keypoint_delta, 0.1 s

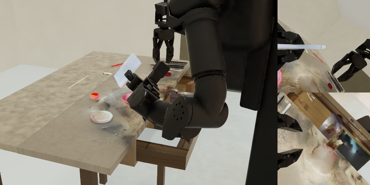R 117 446 1459, -1 100 0, -89 0 -46, 50. L -32 436 1249, -26 0 97, 72 67 19, 12. Camera 542, 0 38 92, 100 -1 0

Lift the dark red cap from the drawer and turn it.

R507508519504499502497499496 L498497500490496498514505505
